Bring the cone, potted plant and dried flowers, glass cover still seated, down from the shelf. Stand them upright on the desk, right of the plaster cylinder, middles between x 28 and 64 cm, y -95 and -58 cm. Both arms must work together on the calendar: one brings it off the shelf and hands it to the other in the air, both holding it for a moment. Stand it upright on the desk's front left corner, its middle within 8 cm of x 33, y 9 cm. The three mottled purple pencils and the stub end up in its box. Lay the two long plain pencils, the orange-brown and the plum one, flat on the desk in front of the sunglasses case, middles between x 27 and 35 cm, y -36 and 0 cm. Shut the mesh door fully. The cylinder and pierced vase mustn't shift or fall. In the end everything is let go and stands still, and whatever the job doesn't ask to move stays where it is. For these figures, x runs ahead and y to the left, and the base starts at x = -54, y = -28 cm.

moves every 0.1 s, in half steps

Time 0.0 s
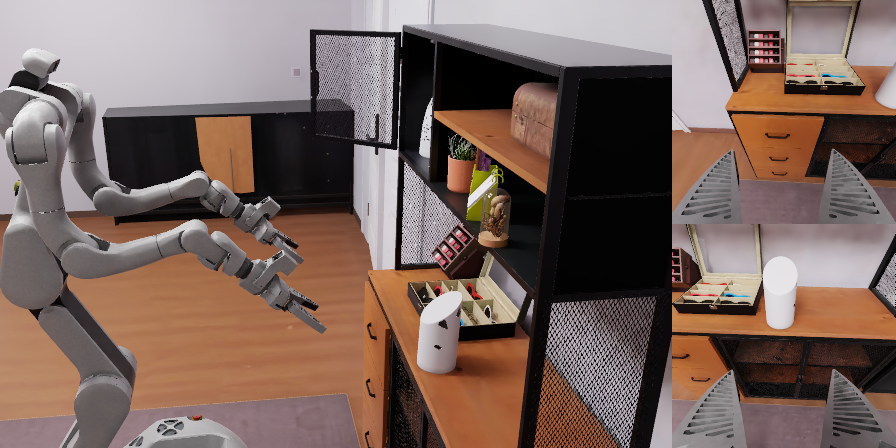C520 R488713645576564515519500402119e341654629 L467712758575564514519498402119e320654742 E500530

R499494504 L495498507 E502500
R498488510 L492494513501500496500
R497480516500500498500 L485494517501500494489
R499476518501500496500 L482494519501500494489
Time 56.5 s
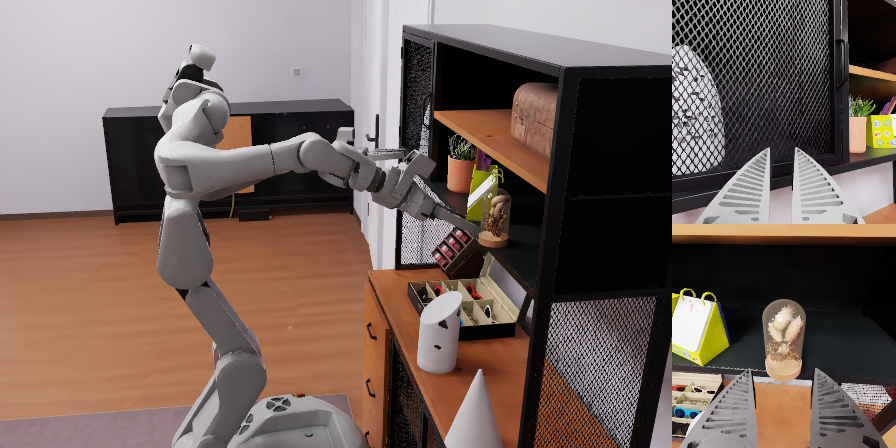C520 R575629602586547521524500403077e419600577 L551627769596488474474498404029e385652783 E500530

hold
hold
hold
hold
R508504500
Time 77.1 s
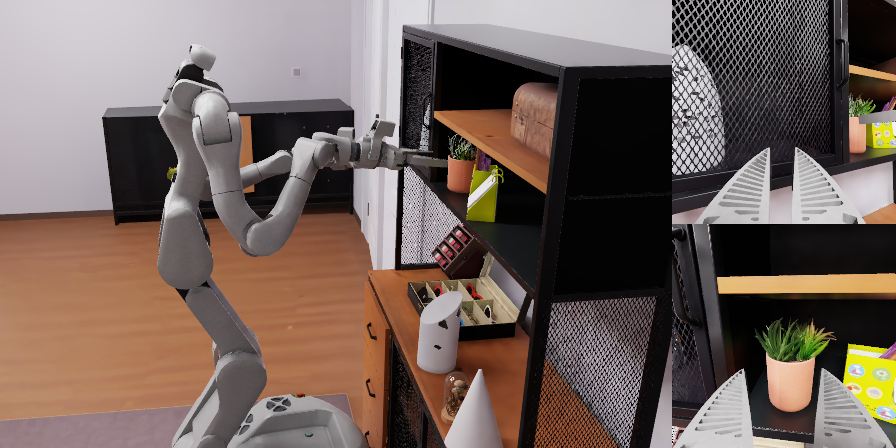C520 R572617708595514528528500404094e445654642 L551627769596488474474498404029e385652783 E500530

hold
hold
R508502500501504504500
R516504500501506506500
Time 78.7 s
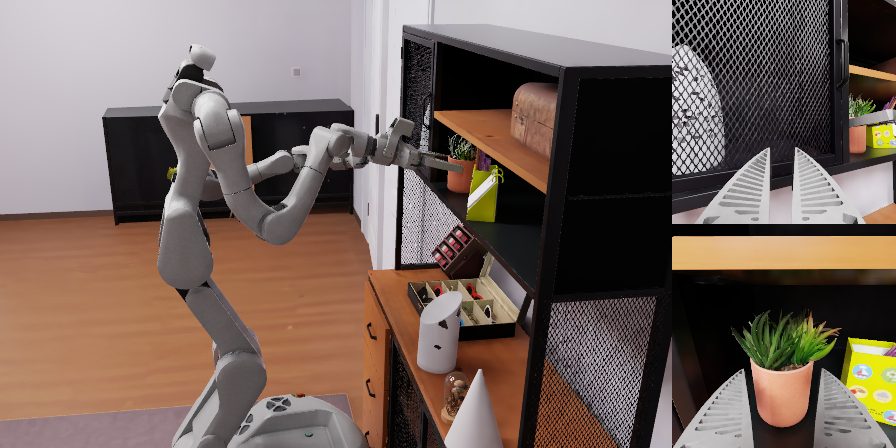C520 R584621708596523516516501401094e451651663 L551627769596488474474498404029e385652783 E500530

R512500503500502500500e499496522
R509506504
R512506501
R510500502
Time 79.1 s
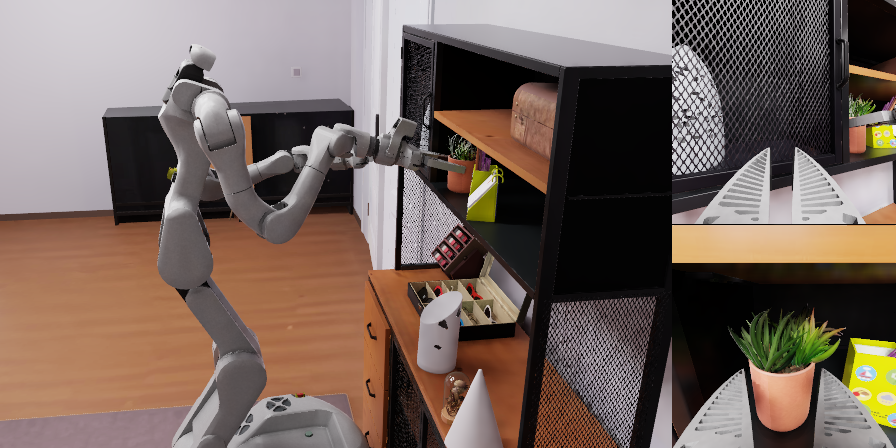C520 R586622708596524515515501401094e451650665 L551627769596488474474498404029e385652783 E500530

R506498501500500500460
R504496501500500500460
R504498501500500500460
R504498499500500500460
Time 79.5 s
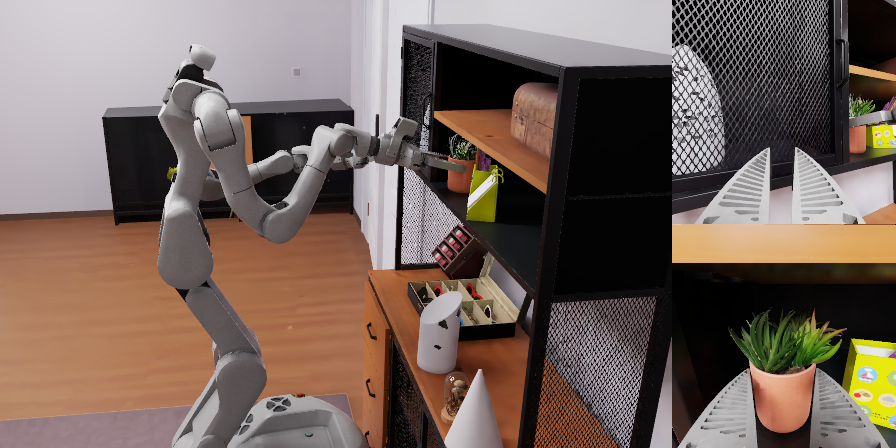C520 R586622708596524515516501401080e451650665 L551627769596488474474498404029e385652783 E500530

R504498499500500500460
R500494500
R496488501
R491484502
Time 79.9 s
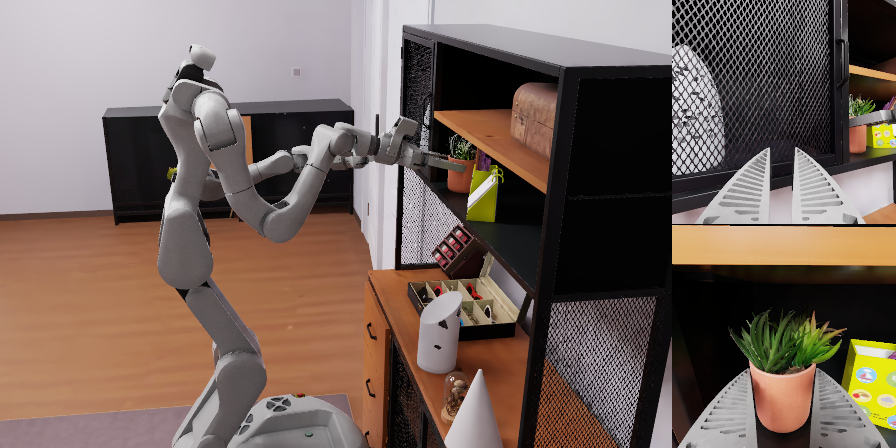C520 R586621708596524515515500401080e451650666 L551627769596488474474498404029e385652783 E500530

R491480502
R493484502
R497488503e494498517
R499492504e492498515
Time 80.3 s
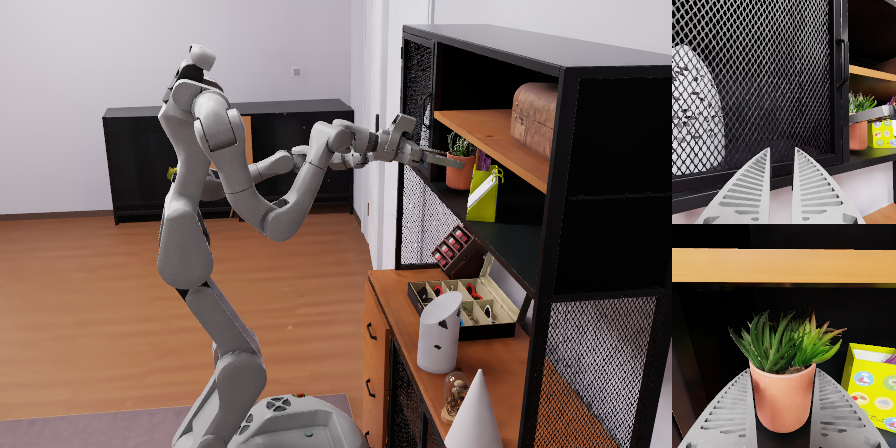C520 R585619708596524515516501401080e451649668 L551627769596488474474498404029e385652783 E500530

R498494501
R499496498
R501498496
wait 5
R492498498500498498490
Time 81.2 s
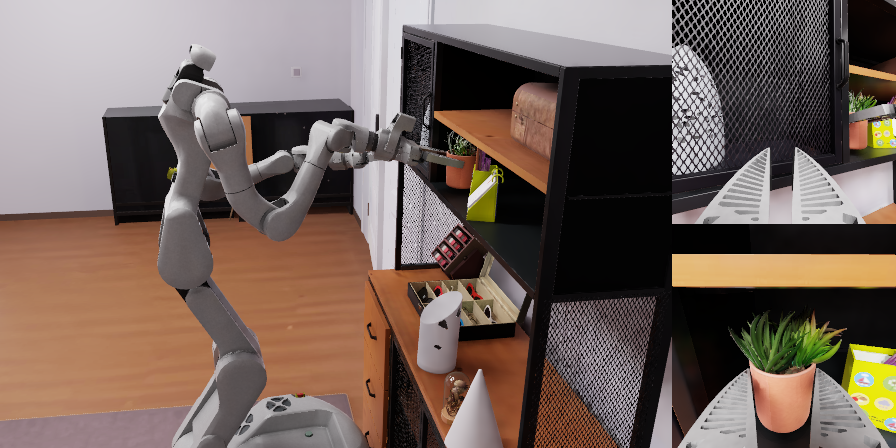C520 R584619708596524516516501401080e451649668 L551627769596488474474498404029e385652783 E500530

R482498498500496498490
R476502496500492498490
R471506501500490498490
R467508498500490498490
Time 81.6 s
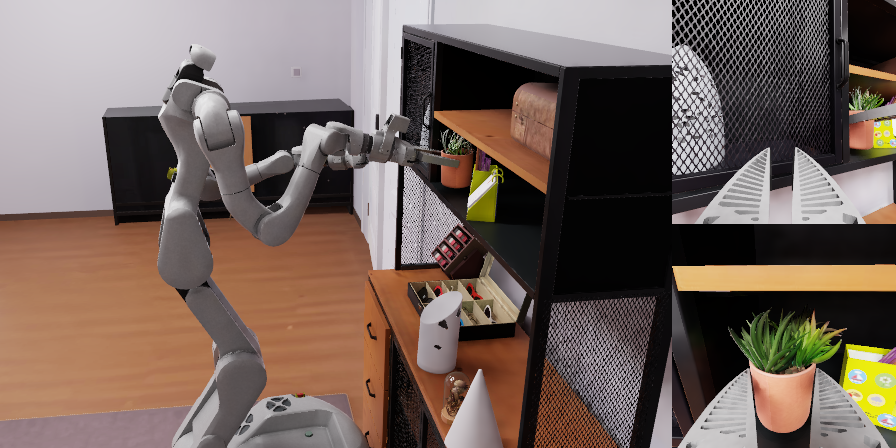C520 R580618707596521520520501402080e448651664 L551627769596488474474498404029e385652783 E500530

R467504500500490498490
R469504499500490498490
R469504501500490498490
R475504500500492498490
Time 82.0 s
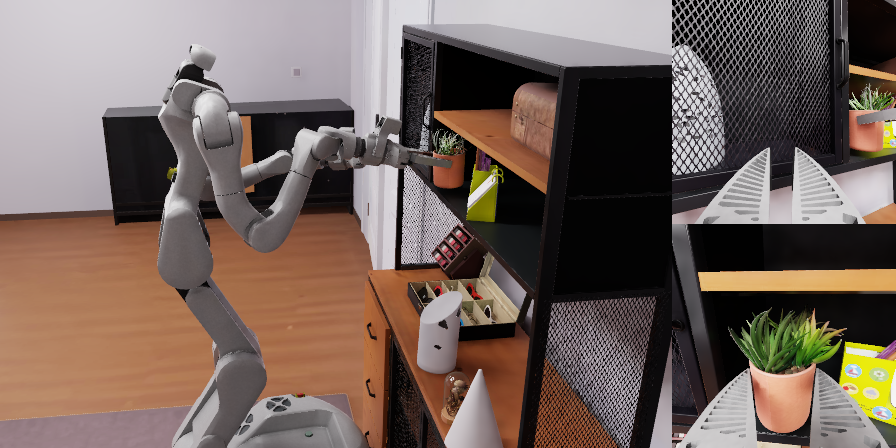C520 R574618706595519526526501403080e444654657 L551627769596488474474498404029e385652783 E500530

R475504500500492498490e489508450
R472504497502490499490e488508439
R472504489500490498490
R471506491500490498490
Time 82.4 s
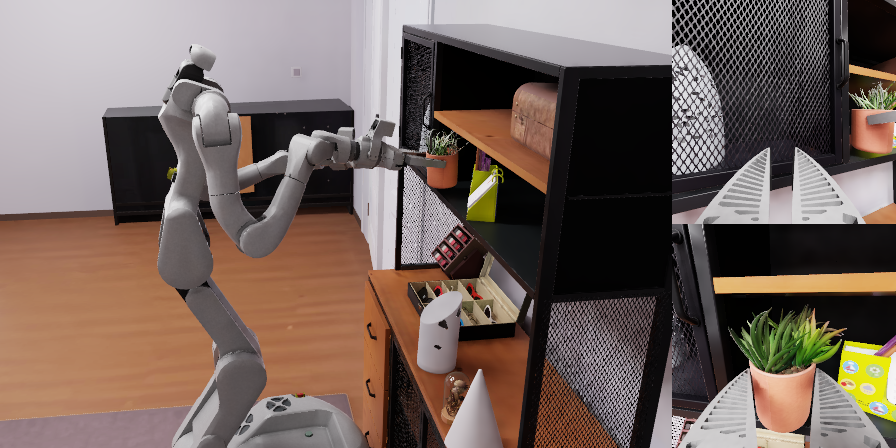C520 R569618705593517532532501405080e440655647 L551627769596488474474498404029e385652783 E500530

R468506495500488498490
R468506496500488498490
R468506496500488498490
R478508499500492500490e483496451
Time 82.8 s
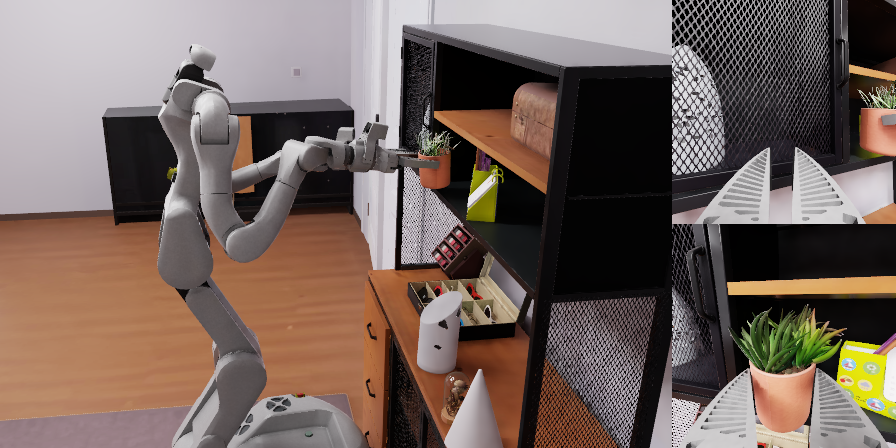C520 R564618703591515538539501408080e435655638 L551627769596488474474498404029e385652783 E500530

R481512495500494500490e481494450
R481514485500494500490
R477518484500492500490
R476520488500492500490
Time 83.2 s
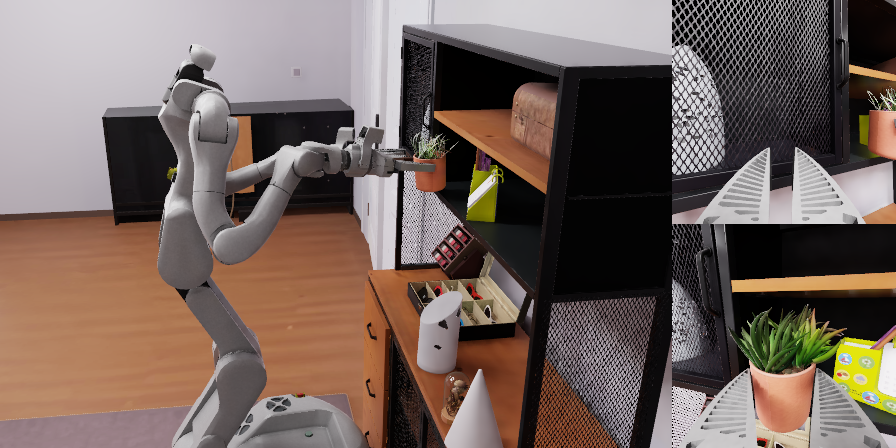C520 R560619700590514542543501410080e429654629 L551627769596488474474498404029e385652783 E500530

R477520486500492500490
R479520483500492500490
R479520483500494500490
R479520483500494502490
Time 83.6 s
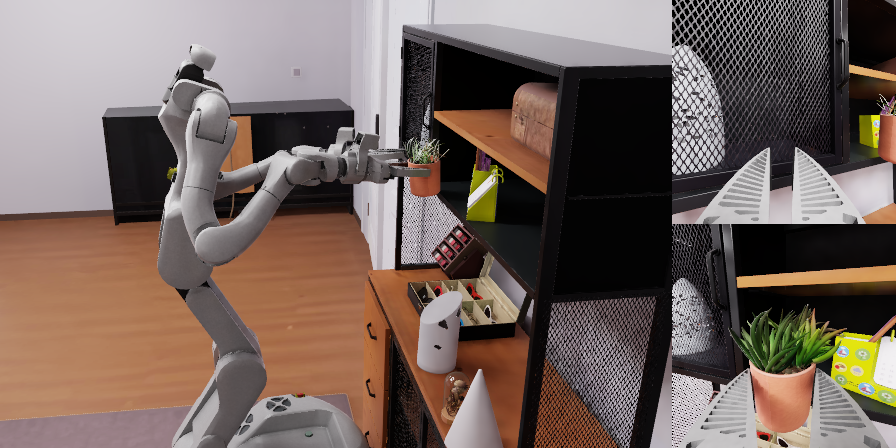C520 R556622697587513547547500412080e421652621 L551627769596488474474498404029e385652783 E500530

R484514488
R490518489
R493522488
R497528479
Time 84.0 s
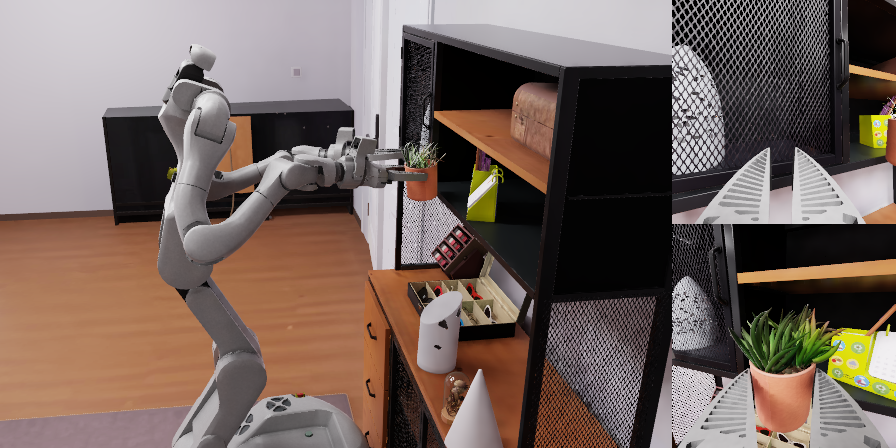C520 R554624694587514548548500412080e415650618 L551627769596488474474498404029e385652783 E500530

R497530477
R497530479
R497530479
R497530479
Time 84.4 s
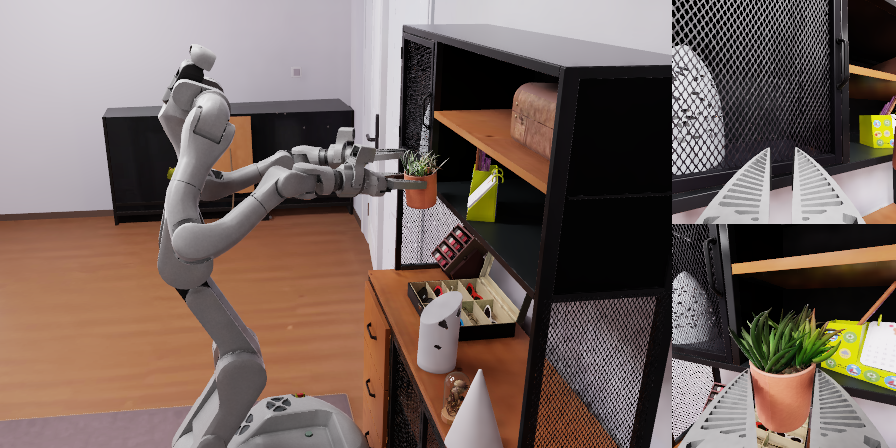C520 R553629690587514548548500412080e409648616 L551627769596488474474498404029e385652783 E500530

R500524484
R500522482499500504490
R499522479
R496528481
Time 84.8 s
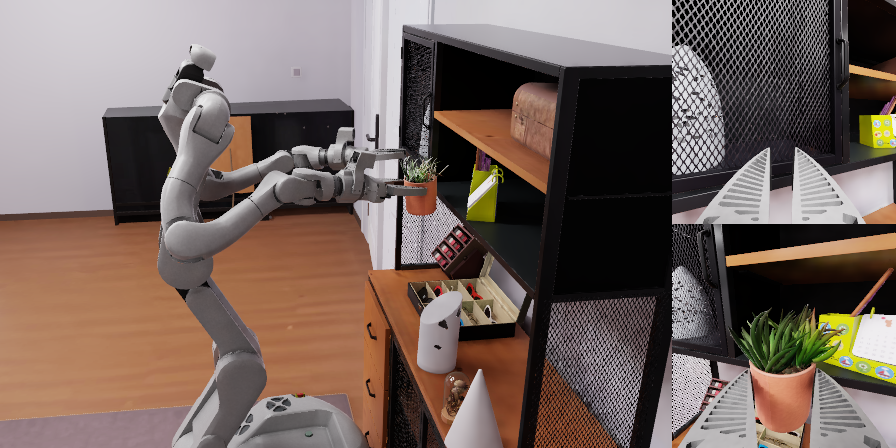C520 R553632687586515548549500413080e406647614 L551627769596488474474498404029e385652783 E500530

R497530479
R500528475
R497528477
R497528477499502504490
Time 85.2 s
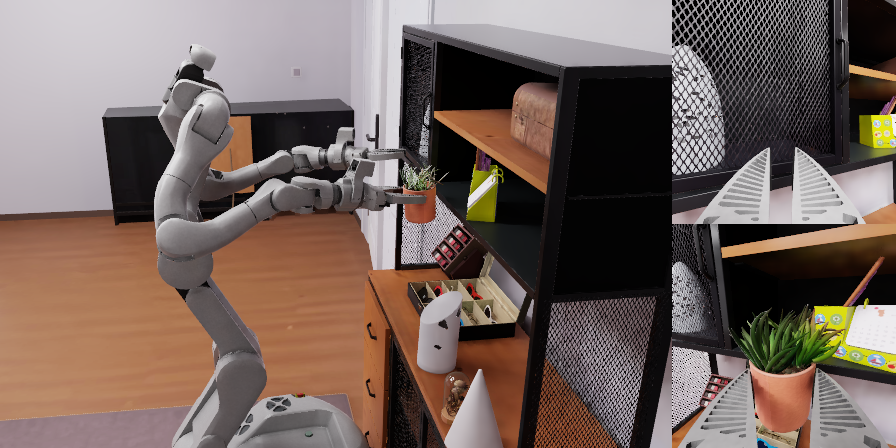C520 R552637682586515548549500413080e401645613 L551627769596488474474498404029e385652783 E500530

R498522481
R500522482
R503524478501504502490
R505526472500506502490
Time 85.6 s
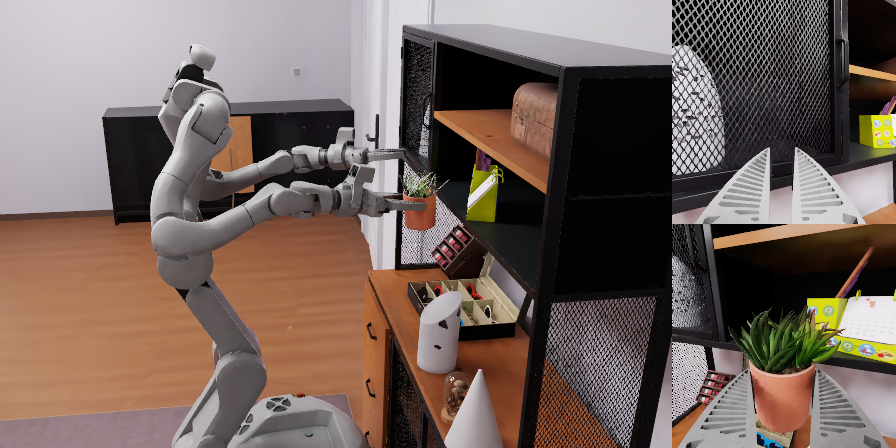C520 R552640679587516547547501412080e399644613 L551627769596488474474498404029e385652783 E500530

R502524474
R502526476500504502490
R504524474501506502490
R502524474501506502490
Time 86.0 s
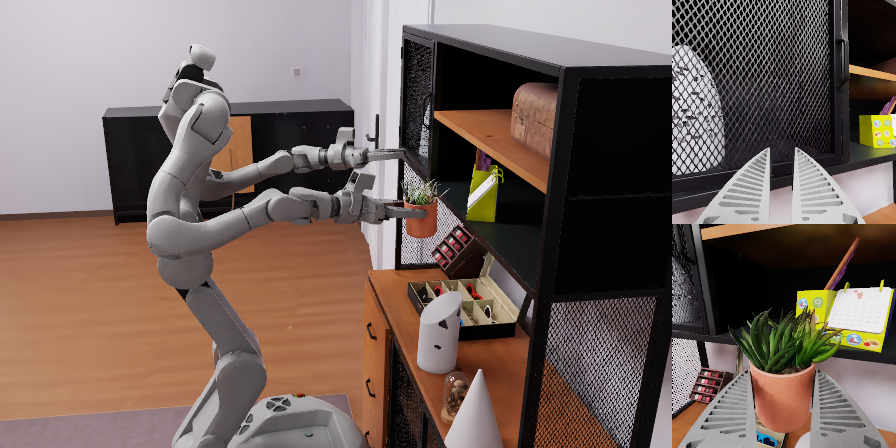C520 R553644674588517544544501410080e396643613 L551627769596488474474498404029e385652783 E500530

R502520482
R503520480500504502490
R504520476500506502490
R504524474500506502490
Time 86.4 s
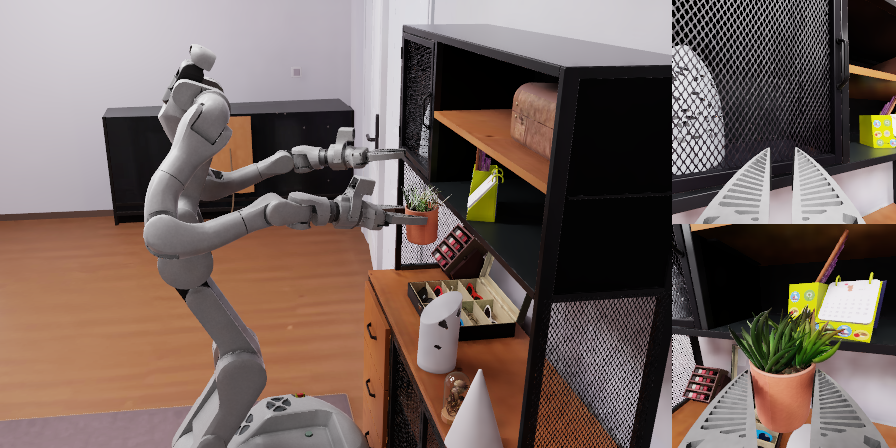C520 R553648670589518541542501409080e394643614 L551627769596488474474498404029e385652783 E500530

R505524472500506500490
R505524472500506502490
R504524476501506502490
R504524474501506502490
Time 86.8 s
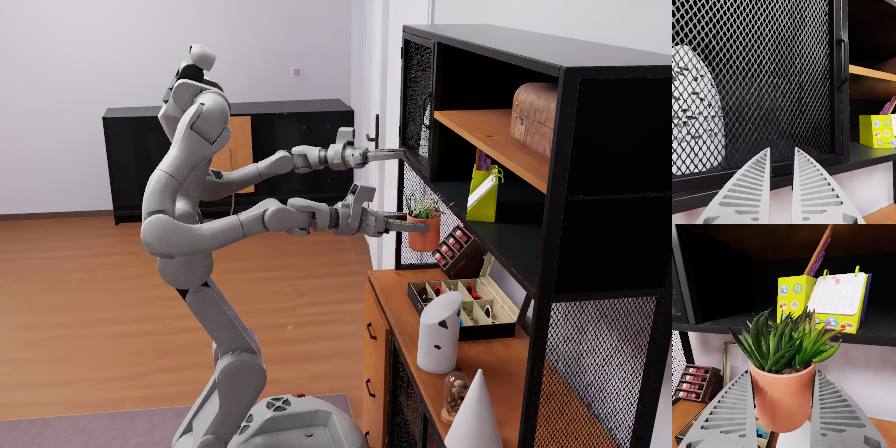C520 R554651665591518538539501408080e393643614 L551627769596488474474498404029e385652783 E500530

R503520480
R502520482500504502490
R503520478500506502490
R504524474500508502490
